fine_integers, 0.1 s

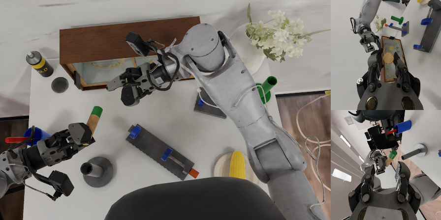R 437 113 320, -21 91 -36, -14 -39 -91, 59. L 337 193 292, 36 -91 -19, -36 6 -93, 27. Camera 188 12 975, 28 -3 -96, -9 -100 0
43713,11272,32031,-19520,24,3007,5890,33745,19330,29206,-8145,22534,-19694,2743

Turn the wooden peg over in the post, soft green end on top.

43726,11247,32030,-19524,26,3002,6016,34480,19054,29345,-6912,21807,-20042,0
